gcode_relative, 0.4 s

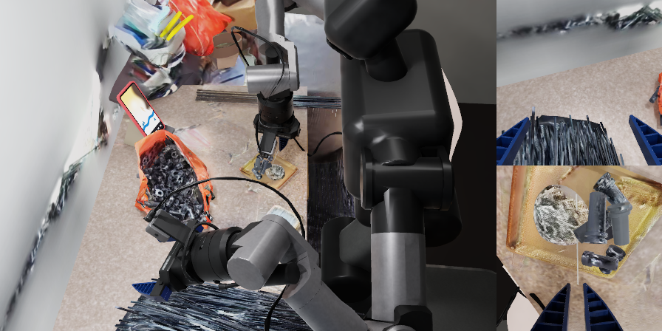R 216 -197 45, -4 -16 -99, 97 -25 0, 13. L 440 316 235, 78 -23 -58, -26 -96 2, 102. Camera 203 860 1133, 6 -67 -74, -100 -8 -1

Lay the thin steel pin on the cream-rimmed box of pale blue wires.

T1 G91 G1 X-1.3 Y-1.9 Z-13.2 A0.1 B0.0 C-0.1 S12.1
